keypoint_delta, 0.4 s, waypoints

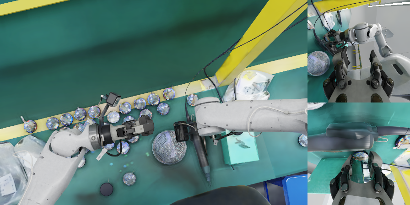R 203 1158 140, 18 98 2, -16 1 99, 45. L -10 949 113, 98 -8 20, -5 -98 -18, 62. Camera 1176, 0 98 19, 100 0 0

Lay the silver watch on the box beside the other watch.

R505392489431507525440499494 L500500500
